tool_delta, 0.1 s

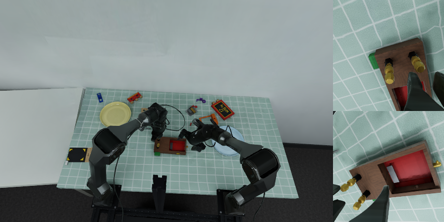R 128 939 390, -36 92 13, 80 38 -47, 84. L -13 922 428, 2 100 -2, 39 1 92, 25. Camera 1025, 2 85 53, 100 -3 0

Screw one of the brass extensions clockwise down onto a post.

R499502509500495526505 L501502497499502500501
